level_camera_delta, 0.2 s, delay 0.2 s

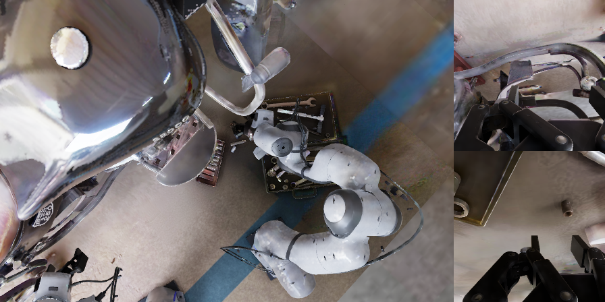R 75 1337 256, -36 83 42, -79 -3 -62, 47. L -473 1031 -230, -24 88 40, -86 0 -51, 88. Camera 1399, 1 100 10, 100 -1 0

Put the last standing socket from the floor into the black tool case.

R485510485497497494501 L500500500500500500501
